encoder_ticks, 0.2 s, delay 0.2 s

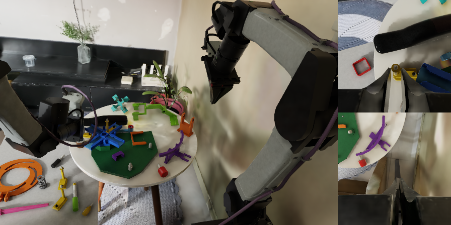R joints 2 78 85 -72 1 1, 269 -302 238, 42 0 -91, 1 -100 0, 1. L joints -32 116 43 52 -13 -4, 423 87 30, 89 -29 -35, -32 -95 -1, 16. Camera -269 -20 560, 80 -24 -55, -21 -97 11
2073,2933,3016,1223,2060,2065,1,1683,3365,2538,2638,1902,1999,16

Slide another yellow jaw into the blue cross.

2073,2933,3016,1223,2060,2065,2,1684,3365,2538,2638,1903,1999,0
